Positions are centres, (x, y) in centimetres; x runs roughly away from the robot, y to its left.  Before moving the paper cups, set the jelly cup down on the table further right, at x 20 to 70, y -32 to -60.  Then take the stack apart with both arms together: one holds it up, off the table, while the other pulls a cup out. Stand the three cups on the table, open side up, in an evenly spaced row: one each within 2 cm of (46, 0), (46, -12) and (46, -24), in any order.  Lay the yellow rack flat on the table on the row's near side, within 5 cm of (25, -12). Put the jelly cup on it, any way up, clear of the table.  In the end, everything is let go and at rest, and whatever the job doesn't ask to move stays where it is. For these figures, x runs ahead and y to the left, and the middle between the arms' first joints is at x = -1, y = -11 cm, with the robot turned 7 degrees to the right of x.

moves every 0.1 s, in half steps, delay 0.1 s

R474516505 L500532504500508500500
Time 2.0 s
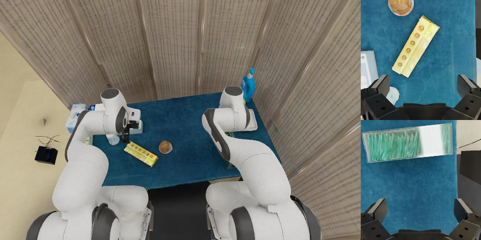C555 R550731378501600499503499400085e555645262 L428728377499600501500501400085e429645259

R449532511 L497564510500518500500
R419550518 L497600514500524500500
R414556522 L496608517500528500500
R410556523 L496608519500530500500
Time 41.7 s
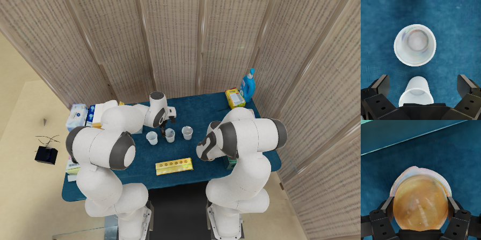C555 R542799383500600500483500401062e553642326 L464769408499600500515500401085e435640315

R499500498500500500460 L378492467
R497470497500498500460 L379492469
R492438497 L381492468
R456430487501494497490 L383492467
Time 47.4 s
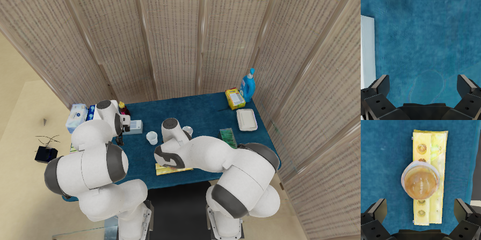C555 R484769367500600500517500401085e541638290 L406765393500600500514500401085e432637297

hold
hold
hold
hold
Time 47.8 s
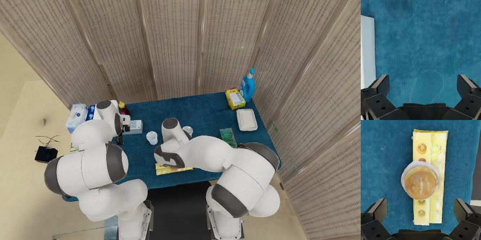C555 R484769367499600500517500401085e541638290 L406765393500600500514500401085e432637297

hold
hold
hold
hold
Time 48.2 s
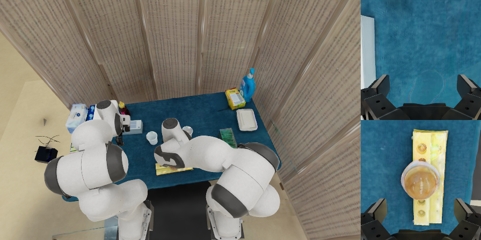C555 R484769367499600500517500401085e541638290 L406765393500600500514500401085e432637297

hold
hold
hold
hold
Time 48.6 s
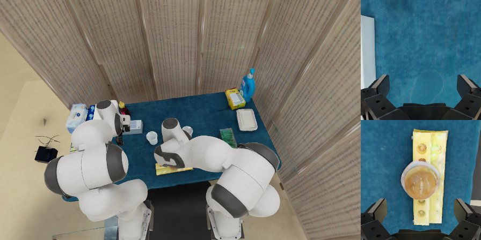C555 R484769367499600500517500401085e541638290 L406765393500600500514500401085e432637297

done
